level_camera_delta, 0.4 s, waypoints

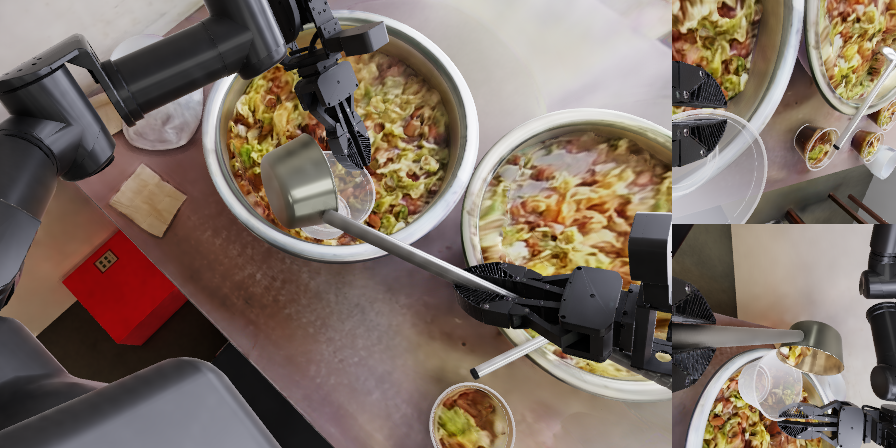R 158 566 87, -80 53 28, 52 36 77, 20. L 36 716 316, 38 63 -67, -61 -37 -70, 9. Camera 962, 0 96 28, 100 0 0

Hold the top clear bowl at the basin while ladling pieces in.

R510489517468506518480 L500500501500500500491
